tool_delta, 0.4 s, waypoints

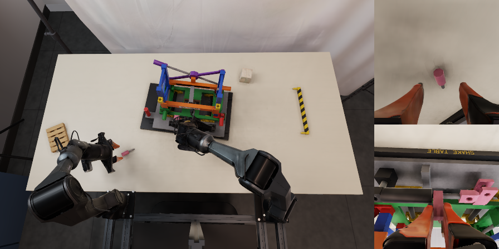R -6 877 315, 8 87 49, -99 2 14, 13. L -319 925 201, 33 93 17, -34 -5 94, 43. Camera 980, -3 94 33, 100 3 0

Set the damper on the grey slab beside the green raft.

R496501498499499501487 L500500500500500500501
